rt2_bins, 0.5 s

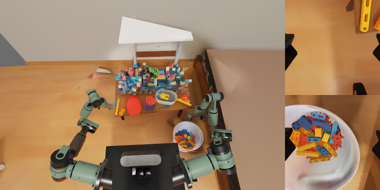R 403 -462 4, -2 1 -100, 0 -100 -1, 75. L 481 287 130, 18 -1 -98, -10 -100 -1, 75. Camera -130 -16 1263, 54 0 -84, -5 -100 -2

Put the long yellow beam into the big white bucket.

0 128 128 128 128 128 128 0 150 80 129 128 124 129 0
